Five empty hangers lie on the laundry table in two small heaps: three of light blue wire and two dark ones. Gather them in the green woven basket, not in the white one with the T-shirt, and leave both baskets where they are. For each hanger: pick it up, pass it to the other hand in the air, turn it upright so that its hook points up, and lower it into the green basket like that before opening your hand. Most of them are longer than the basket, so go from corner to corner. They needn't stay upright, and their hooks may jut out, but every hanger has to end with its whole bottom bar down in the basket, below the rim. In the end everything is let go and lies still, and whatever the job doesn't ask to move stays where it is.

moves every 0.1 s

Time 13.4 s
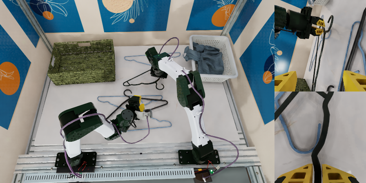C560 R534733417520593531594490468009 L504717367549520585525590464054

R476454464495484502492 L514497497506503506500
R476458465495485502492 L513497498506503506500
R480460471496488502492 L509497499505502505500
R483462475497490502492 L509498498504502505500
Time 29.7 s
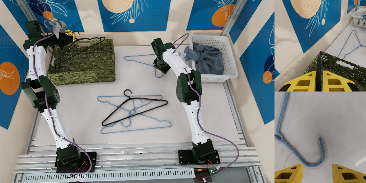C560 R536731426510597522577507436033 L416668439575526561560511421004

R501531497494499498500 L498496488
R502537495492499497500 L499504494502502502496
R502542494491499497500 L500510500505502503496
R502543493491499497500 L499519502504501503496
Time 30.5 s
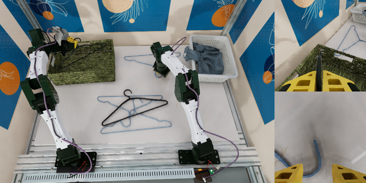C560 R537739424512598517577502436033 L415680438576526560559510420004

R502525496495499498500 L498531504504501502496
R501524496495499498500 L498532505504501502496
R501524495495499498500 L497532505503501502496
R502524495494499498500 L498532505
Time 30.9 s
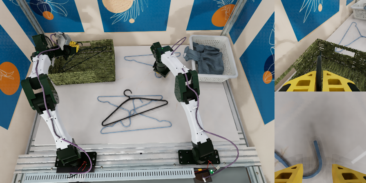C560 R537740425512598517577501436033 L415687438576526560559511420004

R502524495494499498500 L498532505
R502521496495499498500 L498535504
R500510498 L498535504
R500508498 L498532504
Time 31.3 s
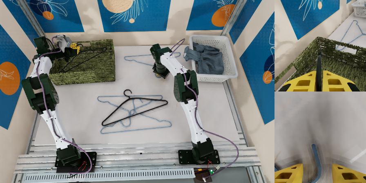C560 R537743424513598515577499436033 L415690438576525561559514421004

R501508498 L498532504
R501508497 L498534503
R501508496 L498536502
R501507496 L498534502
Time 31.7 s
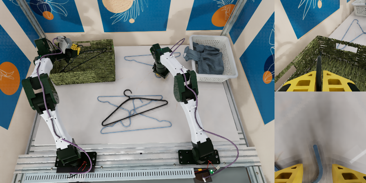C560 R537743425513598515577500437033 L415692438575525561559515421004

R502508496 L498532502
R501507496 L498530502
R501508496 L499529502497501499496
R501508496 L499527502496501499496
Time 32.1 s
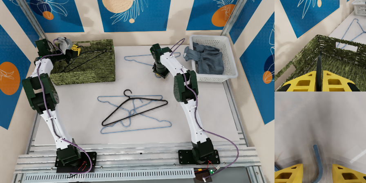C560 R537743425513598515577500437033 L415693438575525561559515421004

R502507496 L499526502497501499496
R501507496 L499526502496501499496
R501507496 L499526502496501499496
R501507496 L499526502496500499496
R502507496 L499526502496500499496
R502507496 L499524502497500500496
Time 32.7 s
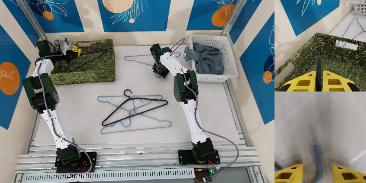C560 R537743425513598515577500437033 L415695438576525561559514421004

R501507496 L499517501
R501507496 L499507500
R501507496
R501507496 L499497500
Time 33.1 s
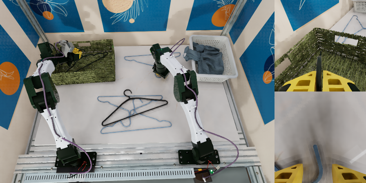C560 R537743425513598515577500437033 L415700438576526560559512420004

R501507496 L499498500
R501507496 L499498500
R502507496 L499498500
R502507496 L499498500
R502507496 L499498500
R501508496 L499498500
R501508496 L500498500
R501507496 L499498500
R501507496 L499498500
R501508496 L499497500
R501507496 L500497500
R502507496 L500498500
R502507496 L500498500
R501507496 L500498500
R501507496 L500498500
R501507496498500499468 L500498501500500500526
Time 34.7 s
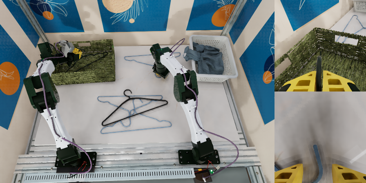C560 R536743425512598515578500437023 L415700438576526560559512420007

R502507496498500499468 L500498500500500500526
R503507494497500499488 L500498500500500500519
R502507494497500499500 L500498500
R502507494497500499500 L500498500
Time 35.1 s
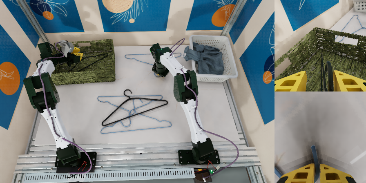C560 R536743425513598516578500437005 L415700438576526560559512420029

R502507494497500499500 L500498501
R502507494497500499496 L500498501
R502507494497500499496 L500498500
R501497496499500500496 L492493495
R500487498501501501496 L485488489
R497468500505501502496 L485477476502501502500
R493450503509501504496 L488464465505503505500
R489438501511500507496 L508459460510506508500
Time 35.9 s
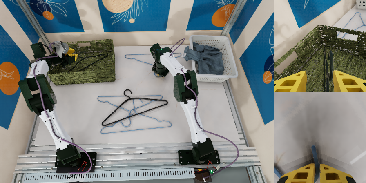C560 R536743425513598515578500437005 L408695433573528563560517422029

R486427500512499510496 L526465459511509509500
R486428501512499510496 L527485470506508506500
R482424503514498513496 L530494475505508506500
R481432495510496516496 L536501474506508507505
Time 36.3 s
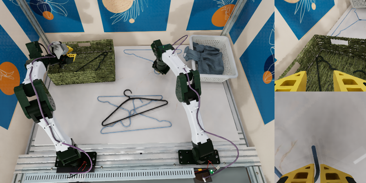C560 R535733424507598519578507438005 L413686424573528562554530422030

R479436488507493520496 L543501469509509510505
R480440488506493520496 L539495474511508511500
R477441483507493518496 L534493481515507512500
R473442477507494514496 L530498485515506512500
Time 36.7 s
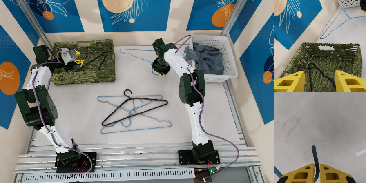C560 R531728417494599515580514441005 L425685414576529558545542421034

R471442470506494512496 L530505485515505512500
R473445479508495511496 L523505490512504510500
R470446476507494510496 L524505491513504510500
R471448472505494509496 L525505491515504511500
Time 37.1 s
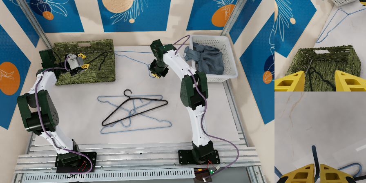C560 R525722410489599513583516446005 L432687410576530558537553424034

R471448468504494509496 L530509488515505511500
R470448465503494509496 L536511488518506513500
R472448464502493508496 L538512489521507514500
R479452471502495507496 L530510493518505512500
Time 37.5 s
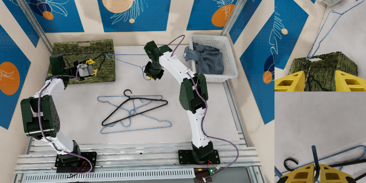C560 R517718403486598511586518452005 L442691405577530556527565429034

R486457476503497507496 L530511494519505512500
R490458481503499507496 L531511495521505513500
R492458485504500507496 L528510495519504511500
R493459488505500507496 L531511496520505511500
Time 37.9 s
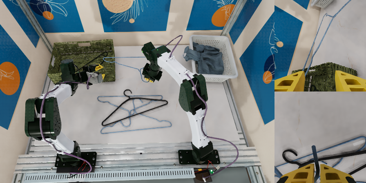C560 R514717398485599508588517455005 L453697401578530555513578439034

R494460490505500507496 L532511497522504512500
R495461492506501507496 L528509498519504510500
R495461492506501507496 L531512498519504511500
R495461492506501507496 L532513500521504512500
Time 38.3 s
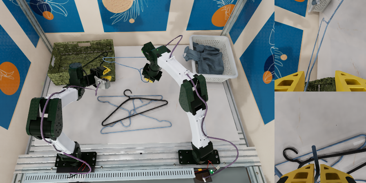C560 R514715397484598508587518455005 L462699399578528555502588453034

R495463493506501506496 L528515500517503511500
R497472495504500504496 L532519499516504512500
R499483497502500502496 L533520501517503513500
R500493499 L529519501514503511500
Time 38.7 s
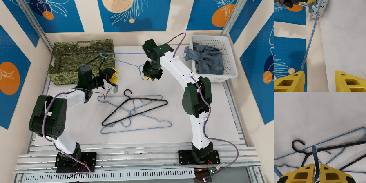C560 R513707395480597511587523455005 L473701397579527554489594469034

R500497502 L528518500513503511500
R499497503 L524514502513502510500
R499497504 L525512501512502510500
R499497504 L522511502510502508500
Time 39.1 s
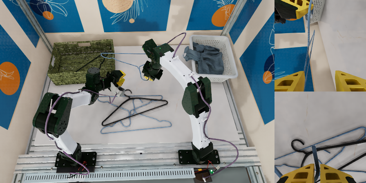C560 R513707395480597511586523455005 L481704396580528553479596480034

R499497503 L517508504509501507500
R500499502 L515505506508500506500
L515503506508500505500
L516501506507501504500
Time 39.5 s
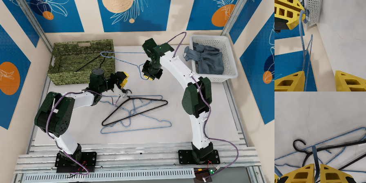C560 R513706396479597512586524456005 L484705395579530553474595486034

L515501506507501504500
L512501507506500503500
L512502506505500503500
L513502506505500503500
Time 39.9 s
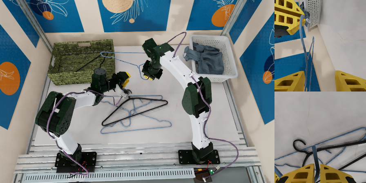C560 R513706396479597512586524456005 L486705395579530553471595490034

L512502506505500503500
L510502506504500502500
L507503506
L506504506
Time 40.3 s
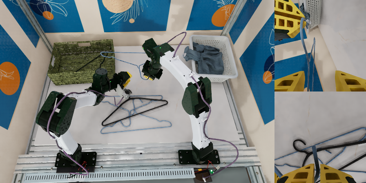C560 R513706396479597512586524456005 L488705395579530553469595493034

L506503506
L506503506
L505502505
L504499503
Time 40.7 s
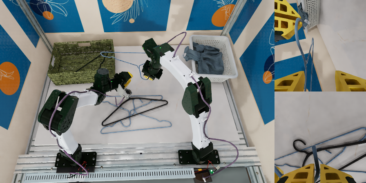C560 R513706396479597512586524456005 L489706396579531554468595493034

L502497502
L501497501
hold
hold
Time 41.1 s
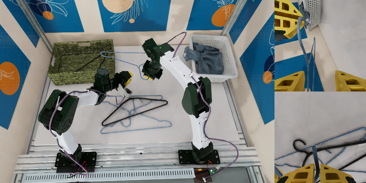C560 R513706396479597512586524456005 L489705397579529555469595494034

hold
hold
L509500501495504499500
L519499502491508499500
L526497507490509498500
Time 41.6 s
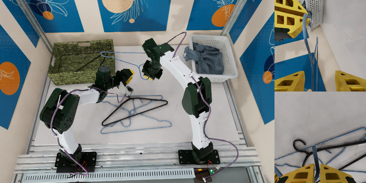C560 R513706396479597512586524456005 L492703400580528554470595496034

L528501504489509498500
L522508499489507499500
L517513499490504500500
L513514500492502500500
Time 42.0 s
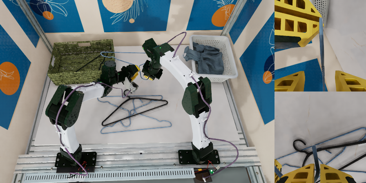C560 R513706396479597512586524456005 L500701403582528549470595496034

L511512503493501500500
L508511504494500500500
L506509504495498500500
L505508504496498500500
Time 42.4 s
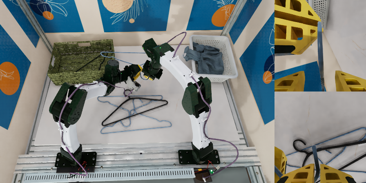C560 R513706396479597512586524456005 L503703405583528548470595496034

L505506504496498500500
L505504506497499499500
L503503504497499499500
L501503502496499499494
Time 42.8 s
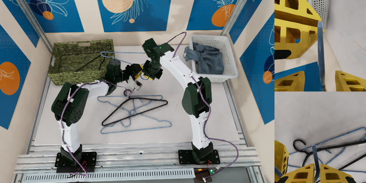C560 R513706396479597512586524456004 L504703406583528549470595496033

L499503499496499499494
L499503499496499499488
L499503499496500499491
L499503499496500499495
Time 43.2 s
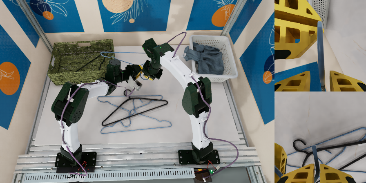C560 R513706396479597512586524456004 L504703406583528549470595496020

L499503499496499499500
L499503500497499500500
L499503500
L499503499498500500494
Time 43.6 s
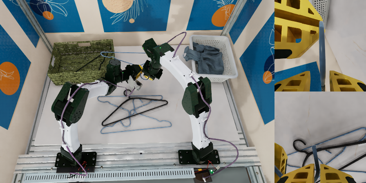C560 R513706396479597512586524456004 L504703406583528549471596494019

L499503499498500500494
L499503499
L499503500
L499503500
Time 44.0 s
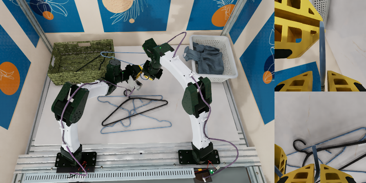C560 R513706396479597512586524456004 L504703406583528548471596493014

L499502500
L499502500500500501485
L500501500500500501485
hold
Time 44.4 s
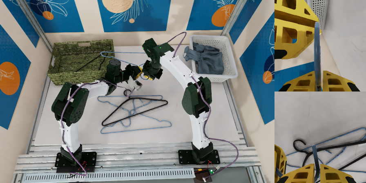C560 R513706396479597512586524456004 L504704406582529548471595492004

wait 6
R500501500500500500522
R500501500500500500522
R500501500500500500516
L500498500
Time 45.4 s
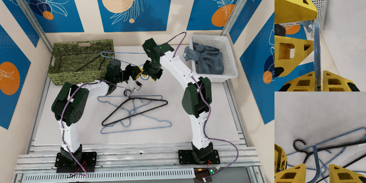C560 R513706396479597512586524456025 L504704406582530548470595491004

L500497500
L500497500
R502492500 L500497501
R504483502 L500497501
R508472499 L496499502500500499496
R513468492 L491501502499499499496
R517487481496500499500 L487490510497499498496
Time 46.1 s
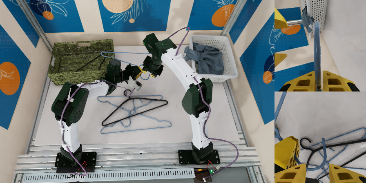C560 R512699397478596515586527457025 L504704406582530548470595492004

R517501473495501499500 L483479517495499498496
R515505471497500500500 L481471521494499497496
R505504473500501502509 L479467520492498496496
R496503478504502504509 L478470513488499495496
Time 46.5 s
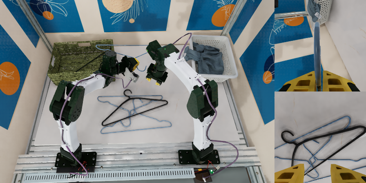C560 R519704386482598506587518454032 L498695415581529551472595490004

R491506478504502505505 L477471510485499494496
R488503483504502505500 L481476505487499494496
R480504486504504505500 L479473504486499493496
R473506487503505504500 L477471502485498492496
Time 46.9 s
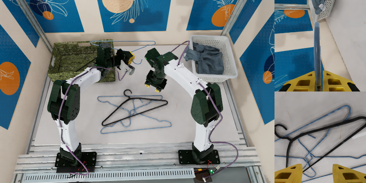C560 R516709379482598506587519454034 L492689420580531551476595480004

R468511483502506503500 L472463505484497490496
R474507487502506503500 L477467502487498491496
R473508490501507502500 L475468500486498489496
R469509493501509501500 L474469497484498488496
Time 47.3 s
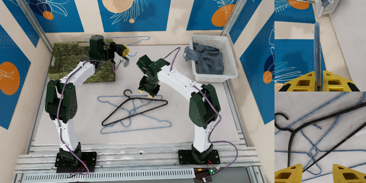C560 R509712374480598505586520453034 L485682425579531553483594471004

R463514491500509500500 L470465498483497487496
R458519491499509499500 L466462499484495486496
R456519496499510498500 L467464497483495485496
R457516499500510498500 L469467495482496485496
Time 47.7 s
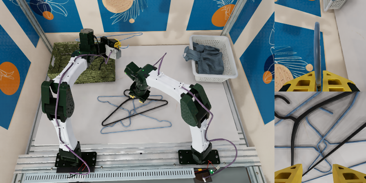C560 R495718369482598502584517448034 L474674429578530555497590456004

R457514500501510498500 L470467493483497485496
R459515497500510498500 L469467493483497484496
R459516496500510497500 L470472492483497484496
R461518494499510497500 L469476492482496484496
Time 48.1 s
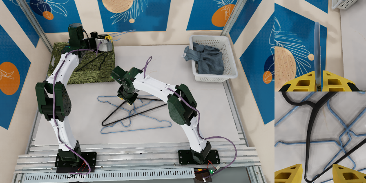C560 R480722368481598504581518444034 L464668431578527557511583445004

R463519491498510495500 L468478493481496484496
R471519489497509494500 L471480493482497484496
R476518489497509493500 L467483494481496483496
R481517489497508493500 L464489496478496482496
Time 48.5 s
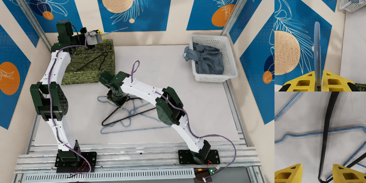C560 R467726366481598503578517439034 L453661432577525559525573437004

R490513492497507493500 L473495495481498485496
R497512493498506493500 L471499498480497484496
R502510493498505493500 L469508500477497482496
R504509495498504494500 L475512500479498485496
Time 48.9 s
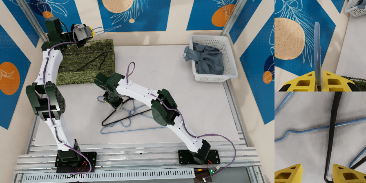C560 R463728365482598502576515437034 L442658433576523561538561430004

R504508495499503494500 L469516503478497484496
R505508495499502494500 L468517503477497483496
R505508495499502495500 L474515502479499485496
R505508496499502495500 L471519503479498485496
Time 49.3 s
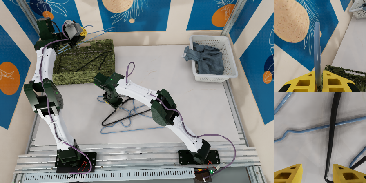C560 R463728365483599502575514436034 L432661437574524562548546425004

R505509495499502495500 L474520503479498485496
R505508496499502495500 L476521503480499485496
R503505497500501497500 L482519500483500488496
R502501499 L486518499485500489496
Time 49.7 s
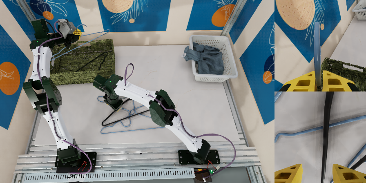C560 R464730364487599501575510435034 L424665440574525563554533423004

R501498501 L489516498486501490496
R501498501 L490514498487501490496
L489514498488501491496
L490515497488501491496
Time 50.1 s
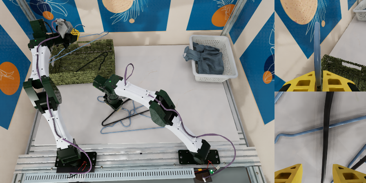C560 R464730364487599502575511435034 L421667441574527562557526422004

L492513497489501491496
L493513497490501492496
L493513497490501492496
L492512497490501492496
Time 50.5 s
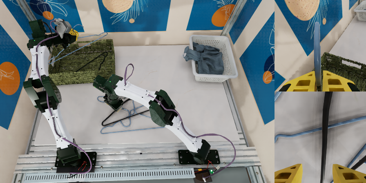C560 R464731363488599501575510435034 L419669442573527562558523422004

R499497501 L494511496491501492496
R499496501 L496510495492502493496
R498496501 L498509494493502493496
R498496501 L499509494493502493496
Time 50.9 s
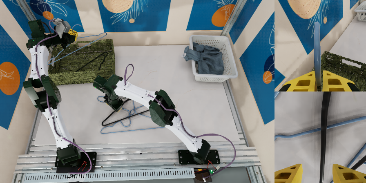C560 R464731363488599501575509435034 L418669442573527562559521422004

R498496502 L499509494493502493496
R498496502 L499509495493502494496
R498496501 L499509495494502495496
R498496502 L499509497495501496496
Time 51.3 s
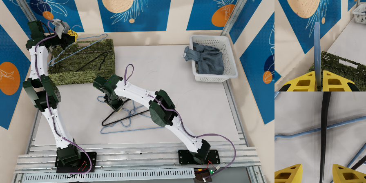C560 R464731363488599501575509435034 L417670441575527560559515420004

R498496502 L500506498497501497496
R498496501 L501503499
R498496501 L501503499
R498496501 L500504500
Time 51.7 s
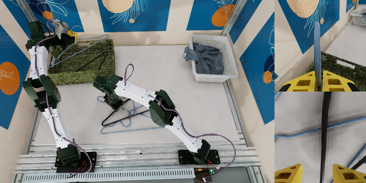C560 R464731363488599501575510435034 L418671441576526559558513420004

R499497501 L500504500
R499498501
hold
hold
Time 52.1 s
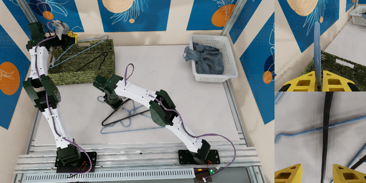C560 R464730364487599502575511435034 L418672441576527559558512420004

L500498501
L500498501
L500498501
L500498501
L500498501
L499498501
L500498501
L500498501
L500498501
R500508502500500499500 L500511504500500501496
R500516504501500498500 L500524507500501502496
R502525502499500496500 L500521504502501502496
R504533499498500494500 L501518499503500503496
R507539497496500492500 L501521498504500502496
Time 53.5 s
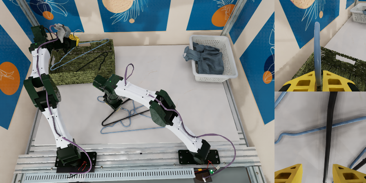C560 R463730364486599503575512435034 L417680441577528558558509419004

R509545496495500490500 L501519498505500503496
R510546496495500490500 L500517500506500503496
R509542496496500491500 L500516502507500503496
R508535496497500492500 L500519502506500503496
